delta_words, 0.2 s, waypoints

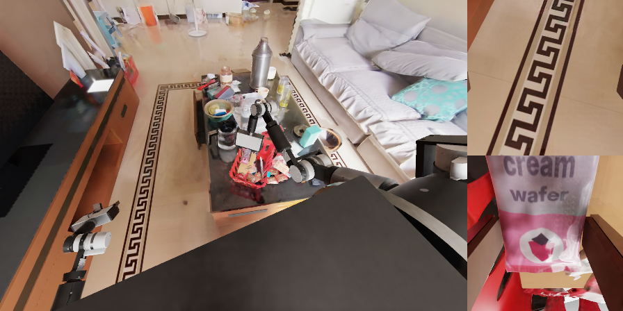R 75 757 516, -10 96 -26, 94 0 -34, 39. L -642 836 261, -28 69 67, 92 -1 40, 74. Base. Head -23 54. Camera 867, 1 82 58, 100 -1 0

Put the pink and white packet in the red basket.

R down 7 near 1 close 6 L right 0 E501499
